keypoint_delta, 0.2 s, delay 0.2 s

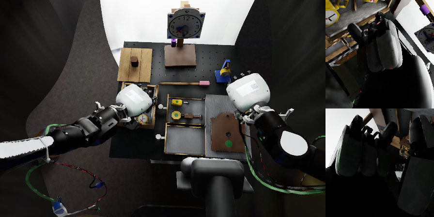R 226 620 254, -31 94 15, 19 21 -96, 22, tips 41 95 68, 43 50 76, 23 76 1, 39 72 -12, 53 71 -25. L -71 720 250, 46 85 -26, 60 -9 79, 41, tips 33 -106 77, 36 -43 85, 15 -76 10, 30 -76 -4, 44 -76 -15. Camera 784, 0 93 36, 100 0 0

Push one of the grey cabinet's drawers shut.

R360539472531519448542505476t500497499i500504499 L453417526502499531505505513t500500500
